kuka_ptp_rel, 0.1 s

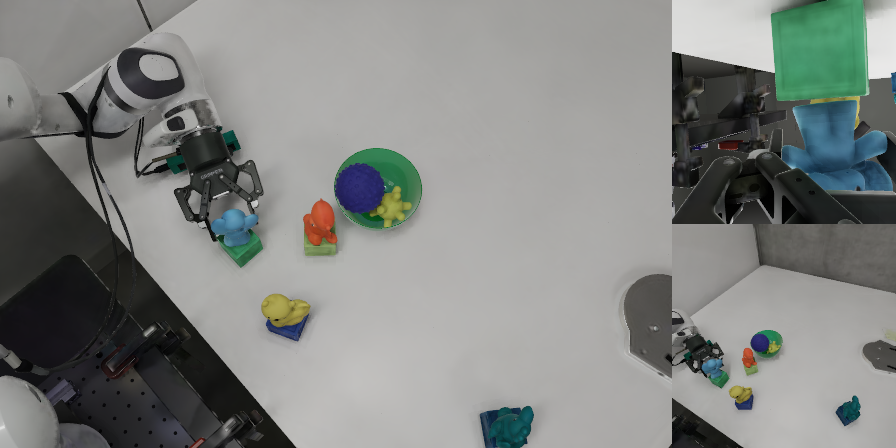R joints 76 84 -47 -82 12 84 141, 410 134 88, -35 -90 -27, 92 -38 8, 70. Camera 280 -245 1082, 24 26 -94, 72 -69 0

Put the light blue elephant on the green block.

PTP_REL {A1 -0.17, A2 -0.06, A3 -0.03, A4 0.23, A5 0.08, A6 -0.14, A7 0.09}
GRIP(29.9)
